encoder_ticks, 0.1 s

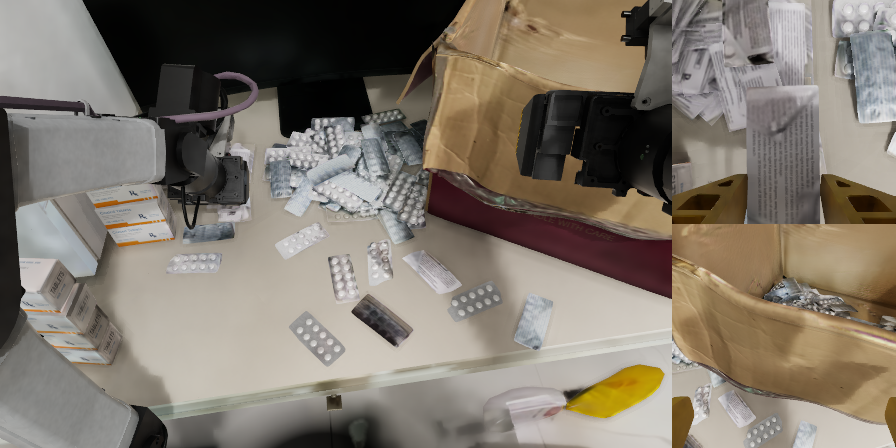R joints 23 51 64 -48 19 13, 269 -173 309, 84 2 -55, 1 -100 -1, 94. L joints -1 91 51 -16 -7 -6, 386 250 80, 56 13 -82, 15 -99 -6, 35. Camera -57 -6 573, 62 12 -78, 14 -99 -5
2312,2631,2778,1500,2260,2195,94,2041,3080,2630,1864,1964,1983,35

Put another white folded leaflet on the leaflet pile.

2312,2631,2778,1500,2260,2195,94,2046,3154,2721,1852,1945,1951,29
